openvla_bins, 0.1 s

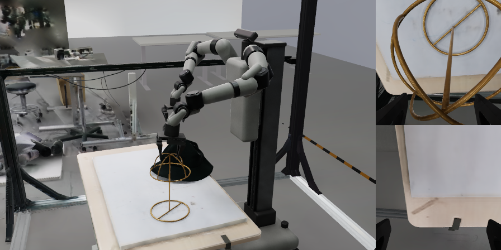R -69 -22 2098, -2 94 34, -94 10 -32, 89. L -73 123 1489, -12 96 26, 98 6 20, 61. Camera 891, 0 -94 -34

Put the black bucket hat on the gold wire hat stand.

128 128 128 128 128 128 253 128 127 127 128 128 128 176
